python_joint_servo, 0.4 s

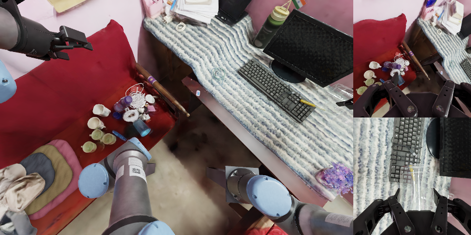R joints -126 -101 -106 -57 101 -88, 403 -701 485, 20 8 -98, 78 -62 11, 72. L joints -48 -56 -112 -84 66 21, 394 332 724, 49 -13 -86, 21 -94 26, 88. Camera 89 -6 1074, 29 5 -95, 7 -100 -3
right.servo_j([-2.199, -1.756, -1.845, -1.002, 1.760, -1.543])
right.gripper.move(0.072)
left.servo_j([-0.840, -0.975, -1.954, -1.474, 1.145, 0.365])
left.gripper.move(0.088)

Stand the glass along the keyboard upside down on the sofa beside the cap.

right.gripper.move(0.033)
left.servo_j([-0.900, -1.035, -1.978, -1.486, 1.068, -0.025])
